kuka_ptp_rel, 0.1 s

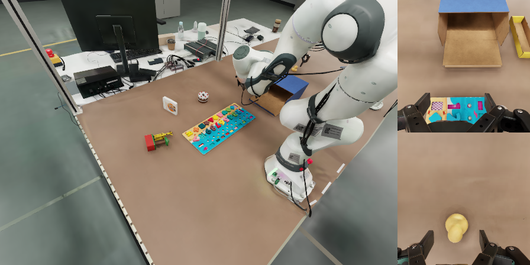R joints 13 14 -4 -134 2 148 -86, 504 -453 58, -2 -1 -100, 100 4 -2, 76. L joints -62 -17 50 -157 -42 148 112, 387 341 152, 1 -58 -82, -100 -3 1, 88. Camera -58 1153 752, 48 -46 -75, -63 -77 8

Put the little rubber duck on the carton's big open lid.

R: PTP_REL {A1 -0.02, A2 0.91, A3 0.09, A4 0.00, A5 0.09, A6 0.90, A7 -0.03}
R: GRIP(76.1)
L: GRIP(87.7)
